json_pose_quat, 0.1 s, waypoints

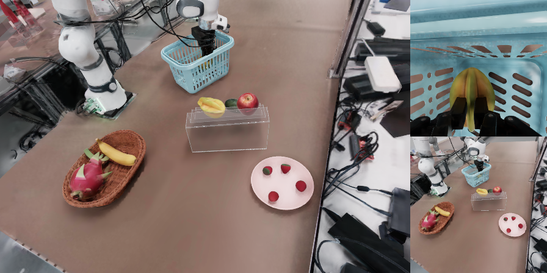R 351 393 85, -23 12 -97, 85 -46 -26, 10. Camera 881 -603 739, -36 56 -75, 91 40 -13
{"arm": {"position": [0.351, 0.393, 0.085], "rotation": [0.112, -0.851, -0.509, 0.068], "gripper": 0.010}}

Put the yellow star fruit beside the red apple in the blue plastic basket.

{"arm": {"position": [0.352, 0.394, 0.073], "rotation": [0.113, -0.850, -0.510, 0.067], "gripper": 0.004}}
